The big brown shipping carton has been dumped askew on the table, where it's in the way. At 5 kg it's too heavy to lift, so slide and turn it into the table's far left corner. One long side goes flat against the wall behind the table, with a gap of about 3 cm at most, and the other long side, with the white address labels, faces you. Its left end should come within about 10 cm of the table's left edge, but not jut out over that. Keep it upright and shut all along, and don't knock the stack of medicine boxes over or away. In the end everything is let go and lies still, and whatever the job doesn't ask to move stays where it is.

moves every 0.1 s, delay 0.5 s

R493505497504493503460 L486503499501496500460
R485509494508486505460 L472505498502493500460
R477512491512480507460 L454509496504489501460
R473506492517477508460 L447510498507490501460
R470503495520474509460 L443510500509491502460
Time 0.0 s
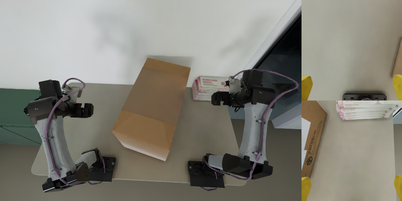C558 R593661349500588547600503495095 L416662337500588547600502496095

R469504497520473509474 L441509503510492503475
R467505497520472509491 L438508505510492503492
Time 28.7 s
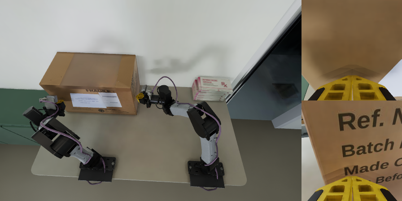C558 R480696377404515522523503597008 L366697370508529596600499492008

R513490480500496500512 L509489480500503499511
R506496488499497499500 L507491490500503500500
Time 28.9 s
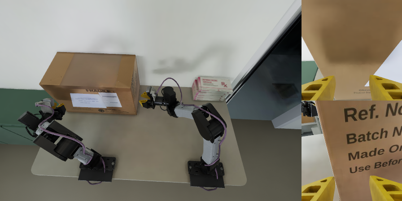C558 R485696375404516523524504597039 L365695365506528596600500494039

R502499493499497499500 L505494496
R501500495 L501494498
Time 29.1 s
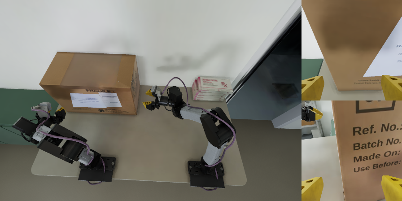C558 R492688371404513525525502597066 L365693357504528596600501495067

R501499495 L499493498
R501498495 L498492499
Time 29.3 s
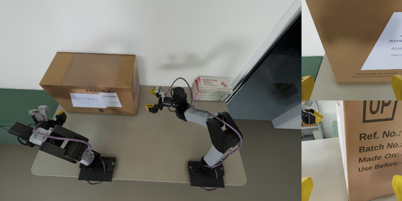C558 R496683366404511524524501597092 L366691351505529596600500494092

R501497495 L497492499
R501497495 L497492499
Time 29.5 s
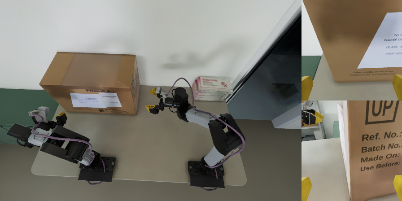C558 R497683365404512524524501597094 L367691349507529596600499493093

R501497495 L497492499
R501497495 L497492499
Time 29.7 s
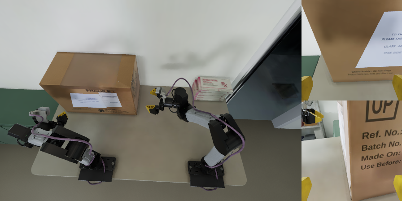C558 R497683365404512523524502597094 L368691349508529595600499492093

R501497495 L497492499
R501497496 L497492499
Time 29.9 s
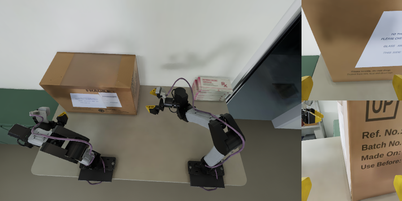C558 R497684365404513523524502597094 L368691349508529595600499492093

R501497497 L497493499
R501498499 L498495499
L499498499
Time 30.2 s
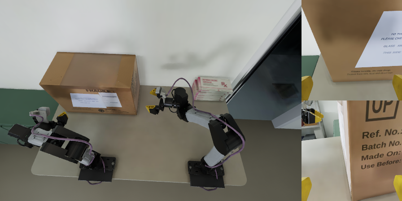C558 R497684365404513523524502597094 L368691349508529595600499492093

hold
hold
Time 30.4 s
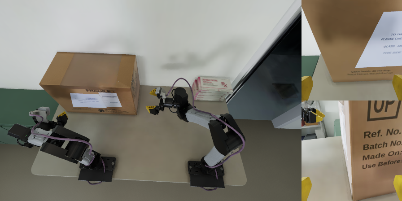C558 R497684364403513522523502597094 L368691349508529595600499492093

hold
hold
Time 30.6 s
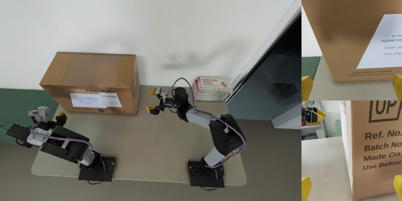C558 R497683364403513522522501598094 L367689349508529595600500492093

hold
hold
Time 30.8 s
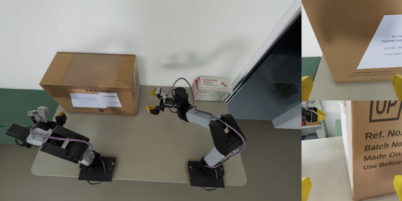C558 R497683364403513521522501598094 L367689349508529596600500492093

hold
hold
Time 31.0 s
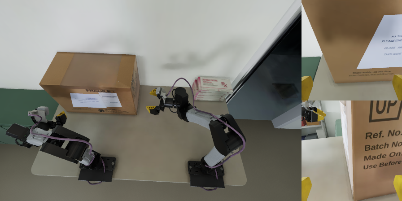C558 R497683364403513521522502598094 L367689349508529596600500492093

hold
hold
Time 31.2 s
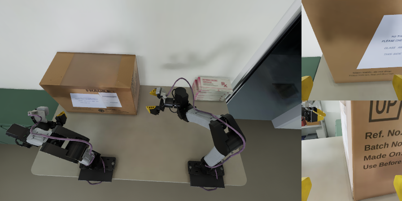C558 R497683364403513521522502598094 L367689349508529596600500492093

hold
hold
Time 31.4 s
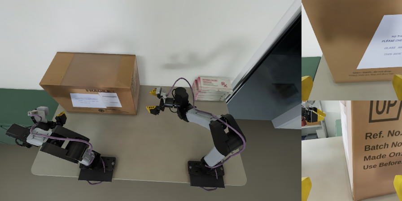C558 R498683364403513521522501598094 L367689349508529596600500492093

hold
hold
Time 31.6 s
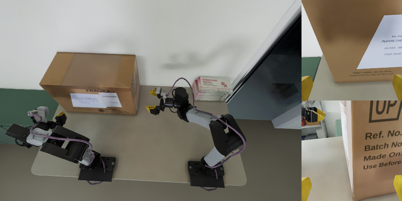C558 R498683364403513521522501598094 L367689349508529596600500492093

done
